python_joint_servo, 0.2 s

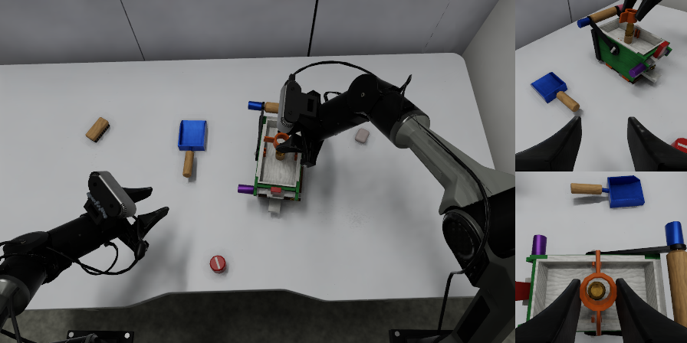R joints 19 111 -84 37 52 -84, 383 -46 148, 8 61 -79, 99 -12 1, 30. L joints 11 71 -20 91 -44 -49, 256 192 150, 55 -64 -53, -76 -65 1, 43. Camera 9 2 853, 40 0 -92, -1 -100 -1
right.servo_j([0.337, 1.942, -1.458, 0.654, 0.914, -1.470])
right.gripper.move(0.030)
left.servo_j([0.195, 1.237, -0.340, 1.595, -0.770, -0.852])
left.gripper.move(0.043)

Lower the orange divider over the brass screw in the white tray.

right.servo_j([0.343, 1.942, -1.459, 0.643, 0.919, -1.454])
right.gripper.move(0.000)
